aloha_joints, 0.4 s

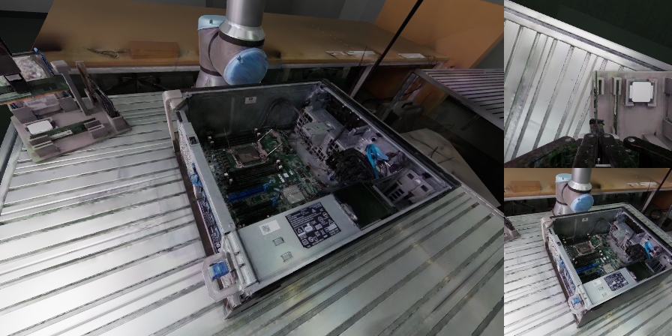R joints 5 -91 116 -115 -90 -197, 177 -436 173, 0 0 -100, -93 -38 0, 2. Camera 661 -230 409, -55 38 -74, 42 90 15
[0.089, -1.589, 2.019, -2.000, -1.563, -3.436, 0.02]

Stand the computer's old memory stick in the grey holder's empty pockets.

[0.083, -1.534, 2.075, -2.110, -1.564, -3.446, 0.00]
